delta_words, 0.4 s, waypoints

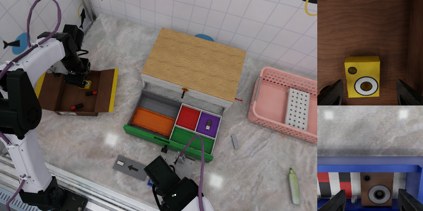R 48 707 15, 3 99 15, 93 3 -36, 50. L -305 717 408, -7 100 5, 12 -4 99, 52. Camera 753, 0 92 38, 100 0 0

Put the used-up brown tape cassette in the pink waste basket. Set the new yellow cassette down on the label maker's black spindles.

R right 3 down 15 near 3 tipnear 1 tipright 2 close 1 L down 14 near 7 tipnear 2 open 1
